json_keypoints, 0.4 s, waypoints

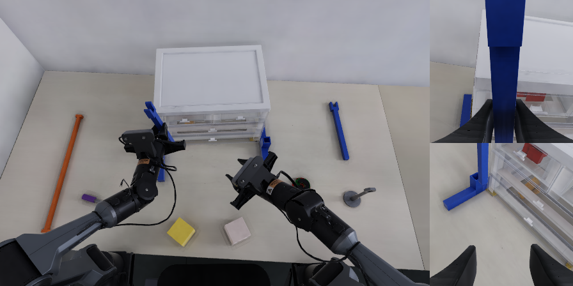R 249 -51 242, 54 60 -59, 80 -58 14, 44. L 361 164 248, 95 -3 -32, 3 -99 17, 16. Camera 10 -6 937, 41 2 -91, 5 -100 0
{"right": {"points": [184.3, -122.8, 313.3, 223.0, -32.3, 237.6, 274.7, -69.6, 246.8]}, "left": {"points": [247.1, 167.8, 285.6, 361.4, 146.7, 250.8, 360.4, 182.0, 244.8]}}

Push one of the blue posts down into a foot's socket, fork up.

{"right": {"points": [202.0, -82.2, 279.6, 248.9, 13.0, 215.0, 298.8, -26.8, 224.8]}, "left": {"points": [266.0, 192.8, 256.5, 381.5, 196.7, 222.7, 379.0, 216.5, 222.4]}}
